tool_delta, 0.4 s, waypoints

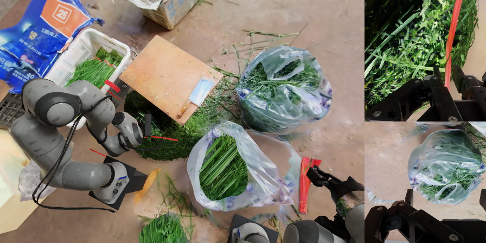R 339 657 3, 19 88 44, -93 1 37, 88. L -430 1115 246, 0 100 0, 1 0 -100, 22. Camera 1444, -16 95 27, 99 17 0

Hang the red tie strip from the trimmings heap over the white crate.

L507510525500501499499
